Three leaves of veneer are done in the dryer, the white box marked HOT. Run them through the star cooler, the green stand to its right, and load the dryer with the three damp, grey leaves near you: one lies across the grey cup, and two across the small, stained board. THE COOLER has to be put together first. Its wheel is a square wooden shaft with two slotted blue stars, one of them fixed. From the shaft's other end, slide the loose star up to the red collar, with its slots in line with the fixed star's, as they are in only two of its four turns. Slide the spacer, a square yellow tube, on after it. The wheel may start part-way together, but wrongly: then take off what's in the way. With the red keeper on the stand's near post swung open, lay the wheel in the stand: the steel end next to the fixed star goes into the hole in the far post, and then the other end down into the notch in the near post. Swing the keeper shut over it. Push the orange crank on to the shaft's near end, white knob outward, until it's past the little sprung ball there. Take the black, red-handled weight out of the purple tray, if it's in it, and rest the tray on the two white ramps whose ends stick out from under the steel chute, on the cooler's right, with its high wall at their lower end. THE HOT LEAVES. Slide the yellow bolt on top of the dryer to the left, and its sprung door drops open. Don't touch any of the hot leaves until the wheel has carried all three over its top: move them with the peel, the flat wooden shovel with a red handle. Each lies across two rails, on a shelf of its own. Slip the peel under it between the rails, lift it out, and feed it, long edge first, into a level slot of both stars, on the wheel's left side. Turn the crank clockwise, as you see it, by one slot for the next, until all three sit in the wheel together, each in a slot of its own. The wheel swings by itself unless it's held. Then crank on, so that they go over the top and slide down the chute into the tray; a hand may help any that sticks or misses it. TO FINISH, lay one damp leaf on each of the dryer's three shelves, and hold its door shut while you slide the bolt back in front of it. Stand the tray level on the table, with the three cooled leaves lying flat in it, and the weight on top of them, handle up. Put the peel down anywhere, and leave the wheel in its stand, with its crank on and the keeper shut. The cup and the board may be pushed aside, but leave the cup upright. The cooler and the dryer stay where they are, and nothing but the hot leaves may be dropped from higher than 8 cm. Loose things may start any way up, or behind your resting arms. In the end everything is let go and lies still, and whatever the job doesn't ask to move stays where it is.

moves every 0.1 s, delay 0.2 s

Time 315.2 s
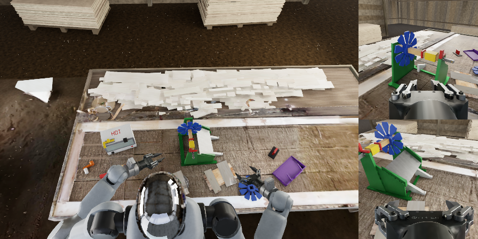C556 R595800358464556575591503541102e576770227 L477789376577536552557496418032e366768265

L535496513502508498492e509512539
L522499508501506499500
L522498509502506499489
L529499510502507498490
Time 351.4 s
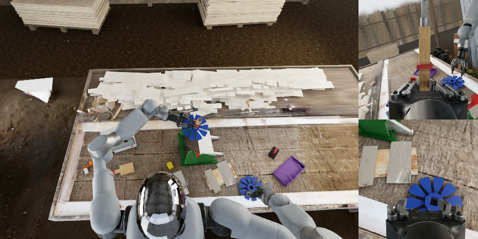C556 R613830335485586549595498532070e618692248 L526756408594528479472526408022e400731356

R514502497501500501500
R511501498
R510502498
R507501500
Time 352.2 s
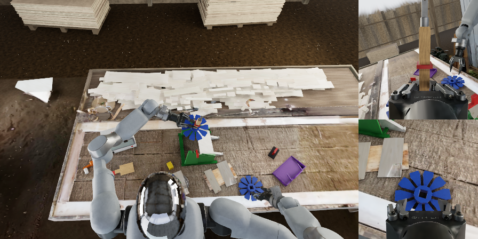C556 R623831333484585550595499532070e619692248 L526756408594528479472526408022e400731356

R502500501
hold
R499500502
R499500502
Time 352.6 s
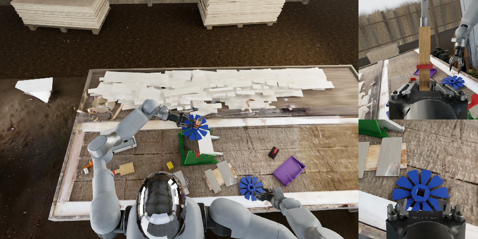C556 R624831332483585550595500532070e619693249 L526756408594528479472526408022e400731356

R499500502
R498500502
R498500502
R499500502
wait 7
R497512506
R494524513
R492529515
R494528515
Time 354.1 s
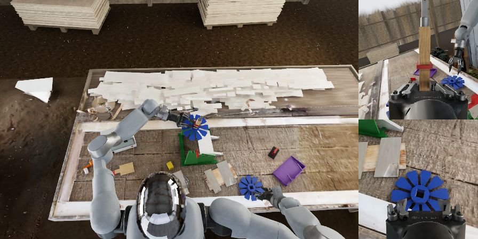C556 R624833334484585550595499532070e620694250 L526756408594528479472526408022e400731356

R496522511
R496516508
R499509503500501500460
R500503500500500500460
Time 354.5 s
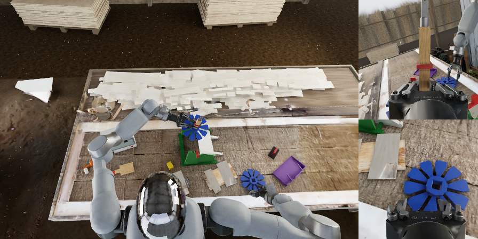C556 R621844340483585550595500532070e624700261 L526756408594528479472526408022e400731356

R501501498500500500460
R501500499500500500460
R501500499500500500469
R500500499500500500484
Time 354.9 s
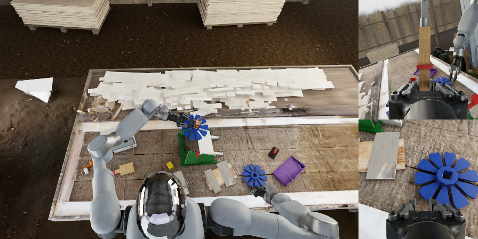C556 R621845341483585550595500532024e625701263 L526756408594528479472526408022e400731356

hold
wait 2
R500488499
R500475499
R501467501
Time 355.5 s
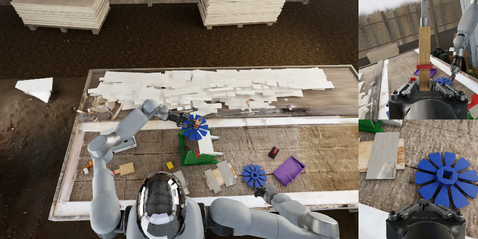C556 R621845341483585550595500532000e624701262 L526756408594528479472526408022e400731356

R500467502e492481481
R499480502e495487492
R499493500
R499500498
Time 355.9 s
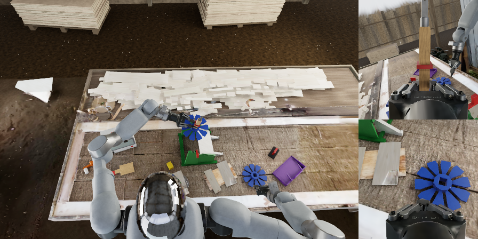C556 R621834341483585551595500532000e622696254 L526756408594528479472526408022e400731356

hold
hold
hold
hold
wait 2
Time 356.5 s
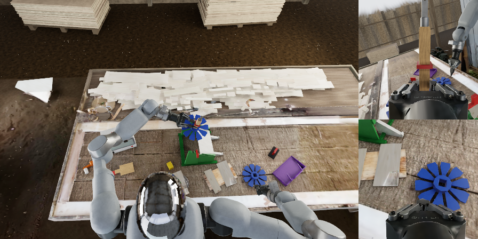C556 R621833341483585551595500532000e622695254 L526756408594528479472526408022e400731356

hold
R510499510500500500537
R519498518500500500537
R523497523500500499530
R514499514500500499511
R511499512501500499540
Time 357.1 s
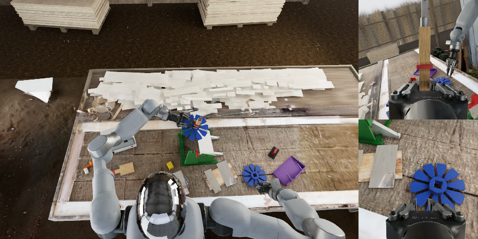C556 R625833344483585550595501532030e622696256 L526756408594528479472526408022e400731356

R510499511500500500538
R511498512500500500528
R510499511501500500510
R508500508
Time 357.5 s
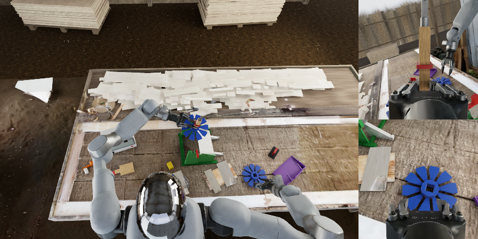C556 R629832348483585550595500532068e623698258 L526756408594528479472526408022e400731356

R506500507
R505499506
R505499507
R505499507
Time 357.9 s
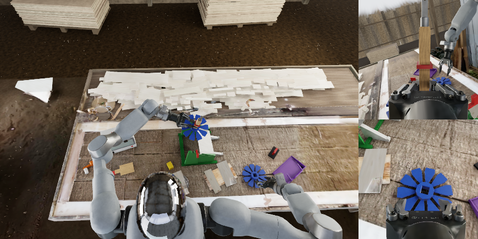C556 R632832351483585550595500532074e624699260 L526756408594528479472526408022e400731356

R504500507
R503500505
R501500503
hold
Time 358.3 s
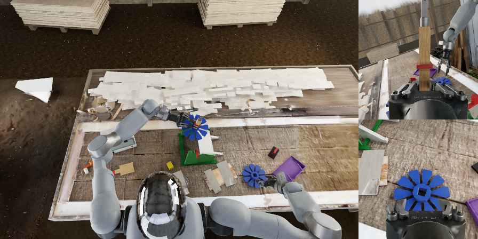C556 R634832353483585550595500532074e624700261 L526756408594528479472526408022e400731356

hold
hold
hold
hold
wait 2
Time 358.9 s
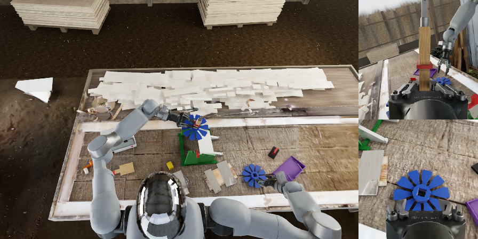C556 R634832353483585550595500532074e624700262 L526756408594528479472526408022e400731356

hold
R498512507
R496523514
R493529516
R495529514
R496523509
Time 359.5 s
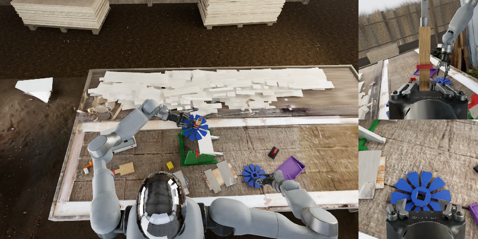C556 R633837358483584551595500532074e625703267 L526756408594528479472526408022e400731356

R497518506
R500509502499499500460
R500504499499499500460
R501501498499500499460
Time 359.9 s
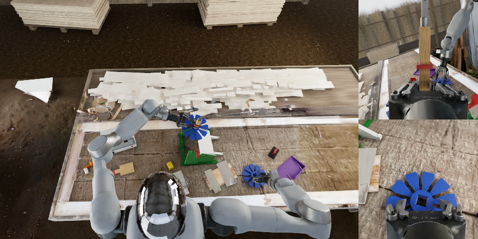C556 R631845362483584551595500532069e627708275 L526756408594528479472526408022e400731356

R500501499500500500460
R500501498500500500460
R500501498500500500460
R500488498
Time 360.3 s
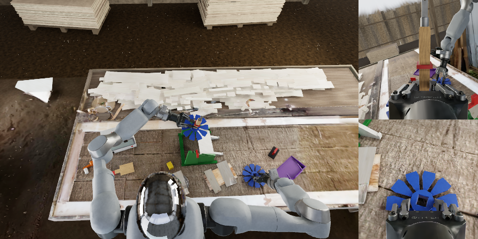C556 R631845362483585550595500532055e627708275 L526756408594528479472526408022e400731356

R500476498
R501467501
R499466502
R499479501
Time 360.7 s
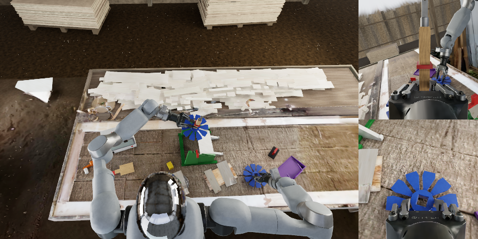C556 R632840361483585549595500532055e626706271 L526756408594528479472526408022e400731356

R499491502e499494498
Re500496503
hold
hold
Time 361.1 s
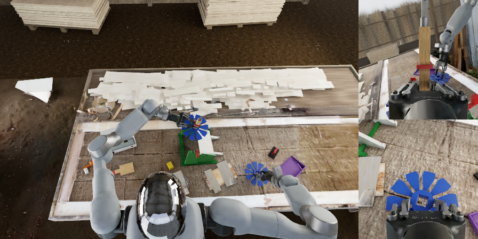C556 R632833362483585550595500532055e626703267 L526756408594528479472526408022e400731356

hold
hold
hold
hold
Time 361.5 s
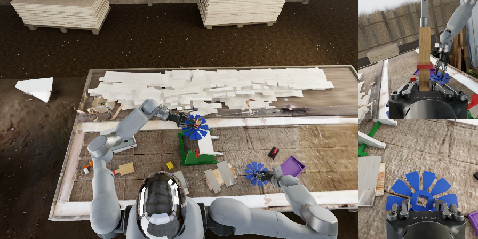C556 R632833361483585550595500532055e626703267 L526756408594528479472526408022e400731356

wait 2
R488491504500501503490 L493506501500499505490
R477482509501501506490 L486512503500498510490
R472476513502501508490 L483513504501497512490
R482483508501501505490 L489508501501498508490
R482483508501501505490 L489509500501498507490
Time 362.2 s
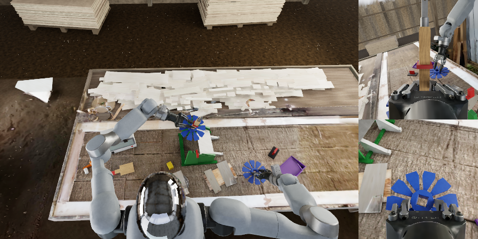C556 R625829364479583551595505531055e625702266 L523759409591537481472523407022e398729356

R477480509501502506490 L486513502501498510490
R473476512502502507490 L483514503501497512490
R481483508502501505490 L489507501501498508490
R481483508501501505490 L489509501501498507490
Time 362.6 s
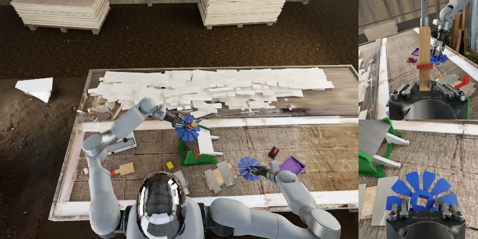C556 R616822368473581553595513529055e625701263 L517764410586548485472520406022e395725355

R477480509501501506490 L486513502501498510490
R472475513502501507490 L482514503501497512490
R481483508501501505490e499495500 L488508501501498508490e497497499
R481484508501501505490e499494500 L488510501501498508490e498499499
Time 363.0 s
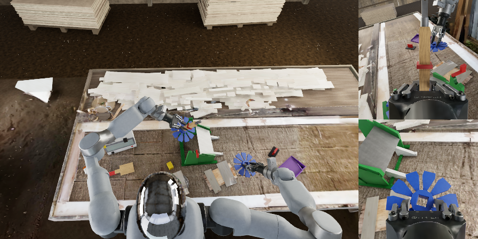C556 R607814372467577554594520528055e624701261 L512768411580560489473518405022e393721355

R478482508501502506490 L486513501501498509490
R472478510501501507490 L483514502501498511490
R481483507501501505490 L488508502501498508490
R482483508502501505490 L488509501501498508490
